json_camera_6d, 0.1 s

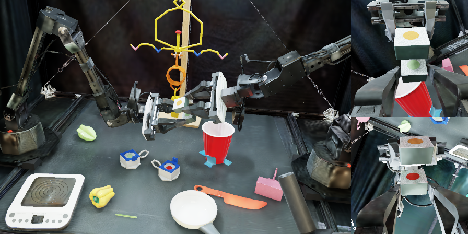R 28 -37 911, -86 20 46, -13 80 -59, 36. L 24 -5 950, 96 -6 -29, -12 80 -59, 37. Camera 618, 4 -88 -47
{"right": {"position": [0.028, -0.037, 0.911], "rotation": [0.489, 0.571, 0.660, -0.131, 0.796, -0.591], "gripper": 0.036}, "left": {"position": [0.024, -0.005, 0.950], "rotation": [-0.267, -0.599, -0.755, -0.124, 0.798, -0.589], "gripper": 0.037}}

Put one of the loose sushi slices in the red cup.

{"right": {"position": [0.030, -0.038, 0.906], "rotation": [0.484, 0.570, 0.664, -0.125, 0.796, -0.592], "gripper": 0.000}, "left": {"position": [0.024, -0.005, 0.950], "rotation": [-0.267, -0.599, -0.755, -0.124, 0.798, -0.589], "gripper": 0.034}}
